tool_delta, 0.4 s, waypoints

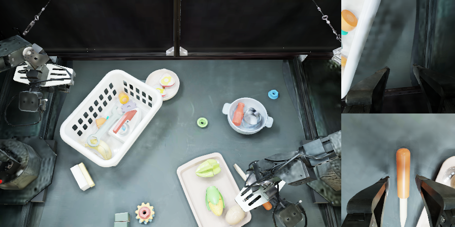R 243 830 151, 23 97 -5, -81 17 -57, 38. L -336 714 431, 0 100 6, -100 -1 7, 35. Camera 851, -1 90 44, 100 1 0

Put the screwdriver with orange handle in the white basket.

R502501504500500499499 L500500500500500500501
